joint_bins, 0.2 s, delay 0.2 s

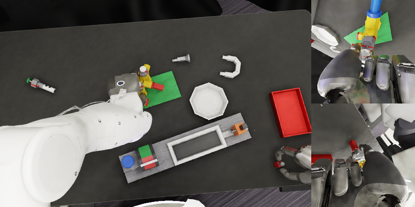R joints 107 -96 -64 92 -94 -23 35, 249 -374 39, -4 50 -86, -100 -9 0, 23, tips -48 -82 198, -45 -111 196, -28 -76 99, -8 -78 92, 10 -84 81. L joints 107 4 -64 82 -15 -34 -33, 516 33 71, 10 -16 -98, 91 42 2, 29, tips -44 81 199, -43 121 200, -19 77 101, 2 79 94, 19 86 84. Camera 241 7 956, 25 -2 -97, -10 -100 0

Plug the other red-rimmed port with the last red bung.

127 133 125 126 130 124 128 69 128 128 128 128 128 128 128 128 128 128 128 128 128 128 128 128 128 128 128 128 128 128 0 128 128 128 128 128 128 128 128 128 128 128 128 128 128 128
